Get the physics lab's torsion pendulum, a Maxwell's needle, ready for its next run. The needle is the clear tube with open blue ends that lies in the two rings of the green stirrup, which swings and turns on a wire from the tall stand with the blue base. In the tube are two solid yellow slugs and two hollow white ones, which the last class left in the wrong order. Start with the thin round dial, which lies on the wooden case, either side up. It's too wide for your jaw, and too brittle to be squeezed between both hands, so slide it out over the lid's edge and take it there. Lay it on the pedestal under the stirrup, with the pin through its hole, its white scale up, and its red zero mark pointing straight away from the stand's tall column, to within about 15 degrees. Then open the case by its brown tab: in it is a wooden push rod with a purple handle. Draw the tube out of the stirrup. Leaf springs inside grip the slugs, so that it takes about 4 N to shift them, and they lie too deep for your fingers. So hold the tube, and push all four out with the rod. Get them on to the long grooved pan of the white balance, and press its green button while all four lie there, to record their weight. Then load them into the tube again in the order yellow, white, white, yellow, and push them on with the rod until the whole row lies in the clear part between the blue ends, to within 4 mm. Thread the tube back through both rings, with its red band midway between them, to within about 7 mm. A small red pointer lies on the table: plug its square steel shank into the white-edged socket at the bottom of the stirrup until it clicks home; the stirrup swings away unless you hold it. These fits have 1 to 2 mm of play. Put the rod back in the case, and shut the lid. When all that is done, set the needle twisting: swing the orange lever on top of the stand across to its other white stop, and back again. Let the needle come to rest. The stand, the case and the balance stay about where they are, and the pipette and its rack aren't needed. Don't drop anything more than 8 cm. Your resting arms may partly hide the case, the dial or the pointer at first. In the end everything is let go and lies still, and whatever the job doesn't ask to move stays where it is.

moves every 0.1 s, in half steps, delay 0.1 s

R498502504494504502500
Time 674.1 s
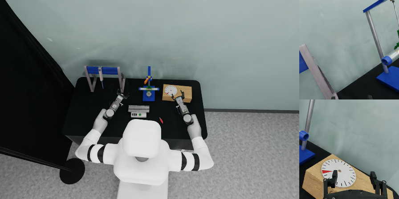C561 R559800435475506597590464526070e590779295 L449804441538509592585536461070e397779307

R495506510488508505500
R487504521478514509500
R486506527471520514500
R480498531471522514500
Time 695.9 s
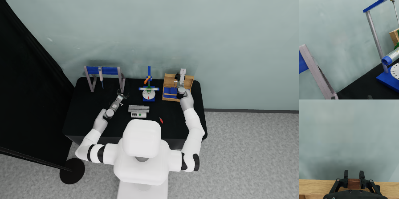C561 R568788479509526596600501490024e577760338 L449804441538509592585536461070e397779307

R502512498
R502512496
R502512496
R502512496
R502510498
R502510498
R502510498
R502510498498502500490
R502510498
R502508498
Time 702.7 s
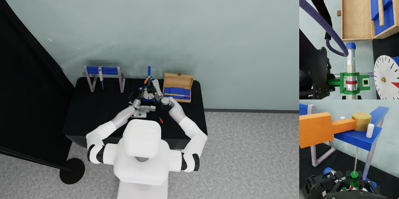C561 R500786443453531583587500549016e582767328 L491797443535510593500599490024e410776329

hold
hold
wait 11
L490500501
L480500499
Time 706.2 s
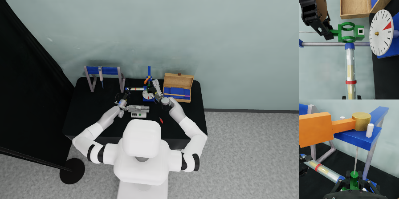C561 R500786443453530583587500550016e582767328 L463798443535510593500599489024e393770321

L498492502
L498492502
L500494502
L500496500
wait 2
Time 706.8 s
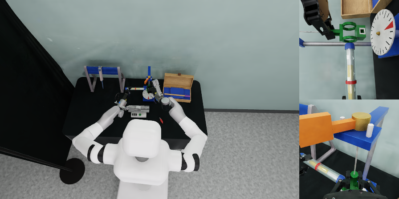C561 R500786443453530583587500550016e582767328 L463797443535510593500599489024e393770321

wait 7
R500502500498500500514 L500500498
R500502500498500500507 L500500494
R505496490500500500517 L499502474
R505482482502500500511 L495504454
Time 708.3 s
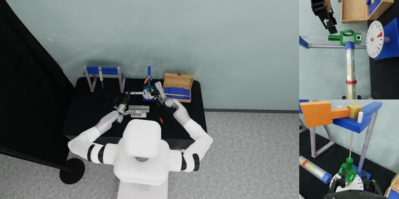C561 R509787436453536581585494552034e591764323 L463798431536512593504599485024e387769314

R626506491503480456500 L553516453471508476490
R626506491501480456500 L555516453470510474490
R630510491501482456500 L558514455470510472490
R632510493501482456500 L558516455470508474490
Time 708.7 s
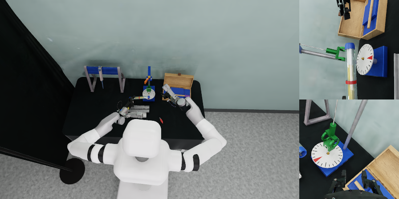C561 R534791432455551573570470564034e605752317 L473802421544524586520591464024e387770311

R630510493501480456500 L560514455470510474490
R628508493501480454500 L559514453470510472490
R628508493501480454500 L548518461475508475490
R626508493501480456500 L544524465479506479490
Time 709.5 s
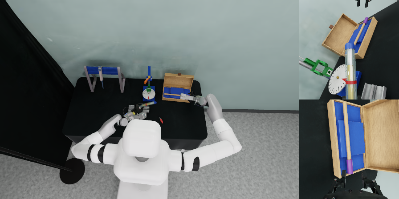C561 R586800427476575562517440578034e615736310 L488811409559534574538569438024e392775308

R525550525501494488500 L504512496
R496560536 L504508496
R484554529 L504504496
R487538521 L504504496
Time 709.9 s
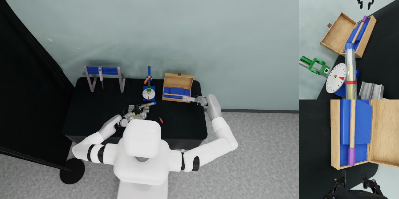C561 R593811432481576562509438578034e612739314 L488813409559534574538569438024e392775308

R493514512 L504502496
R490502505 L504502496
R494494504 L504502498
R494494504 L504502498
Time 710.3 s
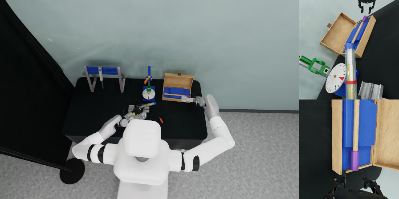C561 R592815433481576562509439578034e610741317 L489813409559534573538569438024e392775308

R494494504
R492494504
R494494504
R496494502
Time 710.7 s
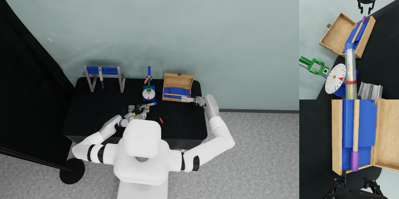C561 R592815433481576562509439578034e610741317 L489813409559534573538569438024e392775308

R498496502
hold
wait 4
R496506506500498498500
R495512510
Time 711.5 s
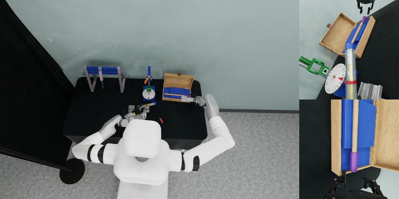C561 R591814434480576562509438578034e610742317 L489813409559534573538569438024e392775308

R491524519498498500494
R491532525498500502494
R491532523
R493530518
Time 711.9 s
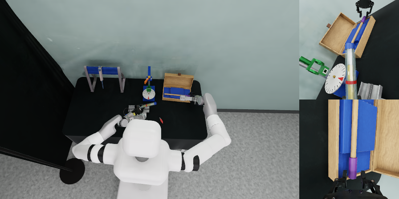C561 R590818438479576562508438578029e607744321 L489813409559534573538569438024e392775308

R497522510500500498493
R498514502498500498493
R502508498498500500482
R502506498500500500485
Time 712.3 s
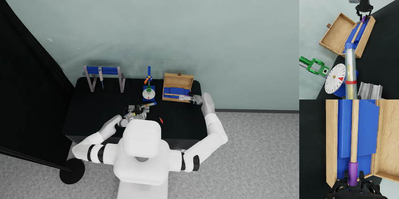C561 R589821440480576562508438578021e604745324 L489813409559534573538569438024e392775308

R502504498500500500491
R500506498498500500491
R500506496498500500491
R500504498
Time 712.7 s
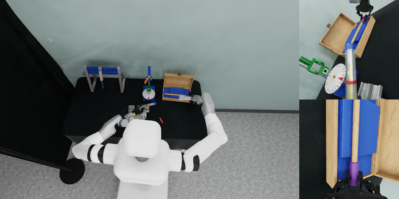C561 R589821440480576562508438578018e604745324 L489813409559534573538569438024e392775308

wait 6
R500490498
R502478496
R502454496
R502434502
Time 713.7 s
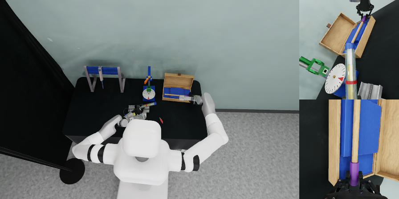C561 R589820439480577560507440580018e605745324 L489813409559534573538569438024e392775308

R500438506
R500452506
R500472506
R500482508
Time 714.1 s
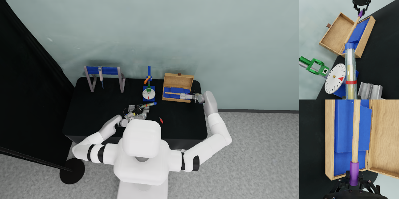C561 R589812438480577560507440579018e607742321 L489813409559534573538569438024e392775308

R498488506
R498488506
R500488506
R500490506
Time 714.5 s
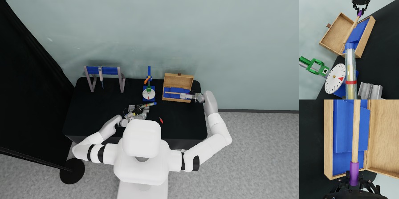C561 R589811438480577561507439579018e608741321 L489813409559534573538569438024e392775308

R500494504
hold
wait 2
R499488484
R498478468
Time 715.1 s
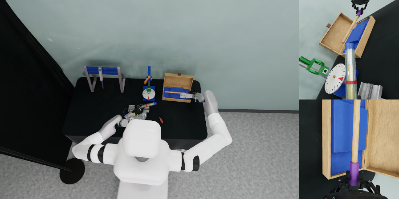C561 R589810438480576561508439579018e608740320 L489813409559534573538569438024e392775308

R495460442504498498490
R490448424508496494490
R482442435523490487490
R477446451537486482490
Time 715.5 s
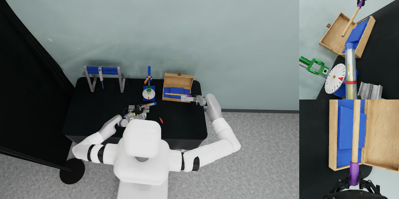C561 R588800428482573566505433574018e615736309 L489813409559534573538569438024e392775308

R471454456541486480490
R472458458543486478490
R470460458543484478490
R472462458543484478490
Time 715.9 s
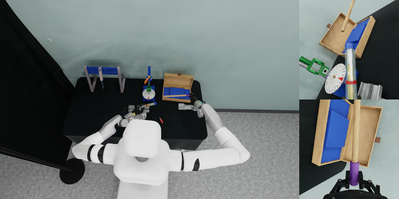C561 R583787422484549585486413548018e620730295 L489813409559534573538569438024e392775308

R474462459543486480490
R472462460543486480490
R474462461543486478490
R474462461541486478490
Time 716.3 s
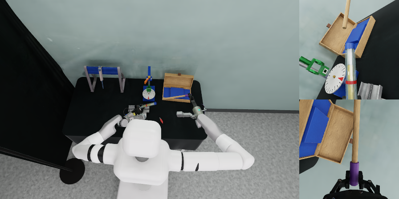C561 R578775415480520596468406512018e621727288 L489813409559534573538569438024e392775308

R472468466539488480490
R470472468537488482490
R463500478521492489490
R461524490508496496490
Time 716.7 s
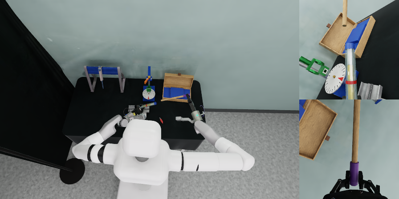C561 R572766409473495596455412482018e621728287 L489813409559534573538569438024e392775308

R464526496
R476522497
R490516499
R496512498
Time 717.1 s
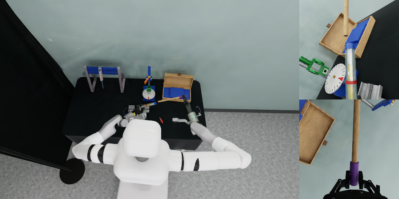C561 R566769409471492595455413479018e621731290 L489813409559534573538569438024e392775308

R500508498
R500506498
R500506498
R500504498
hold
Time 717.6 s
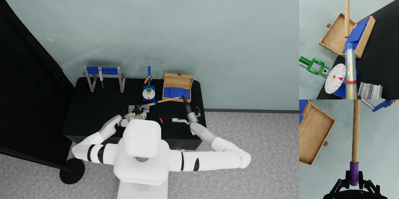C561 R566770408471493595455413480018e621732290 L489813409559534573538569438024e392775308

hold
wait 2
R498502500500500498490
R494502500500498496490
R490500503498498496490
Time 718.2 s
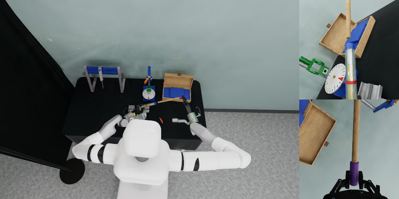C561 R566771408471493595453414480018e621732290 L489813409559534573538569438024e392775308

R486500503498498496490
R482498501
R482502501
R488502501
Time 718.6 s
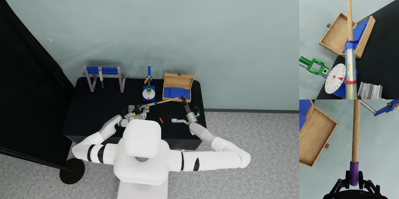C561 R564772408470495595452415481018e621732291 L489813409559534573538569438024e392775308

R488504501
R486504501
R488504501
R490504501
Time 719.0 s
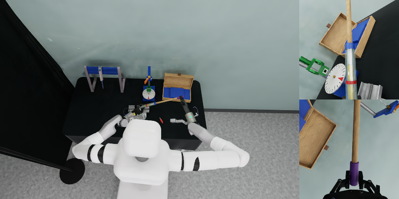C561 R561772409470495595452415480018e620733292 L489813409559534573538569438024e392775308

R488506501
R492504500
hold
hold
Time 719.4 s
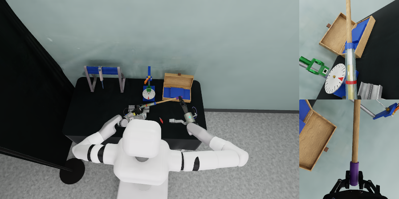C561 R560773409470495595452414480018e620734293 L489813409559534573538569438024e392775308

hold
R494504500
R486508499
R476516499
R470522500 L500500500500500502490
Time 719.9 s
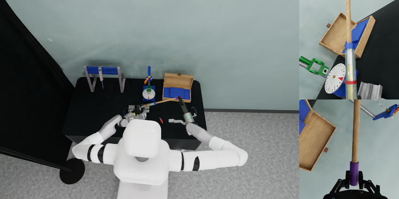C561 R559774409470495595452415480018e620736294 L489814409559534573538569438024e392775308

R462526496498496502490
R460526496 L502494498
R460526496 L502494498502502502490
R462526496498498502490 L500498500
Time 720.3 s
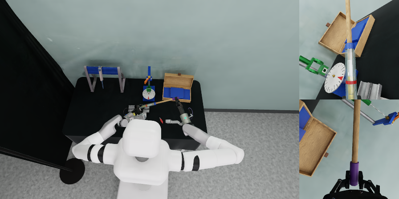C561 R553778409470494595452415480018e618740297 L489814409558535573537569438024e392775308

R468520496 L498496500
R474514497 L496496500
R468504498 L482494501
R460500498 L468492502
